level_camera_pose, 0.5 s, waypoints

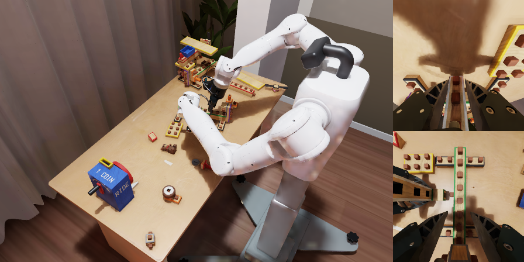R 70 957 1115, -25 96 7, 28 0 96, 48. L 3 1000 1041, 14 87 47, -96 0 28, 31. Camera 1036, 0 71 70, 100 0 0
R517739529475596507528500596048 L501750510514587547404500528031

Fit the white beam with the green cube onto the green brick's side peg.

R517741529474596507528500596049 L500749511514587547404500528000
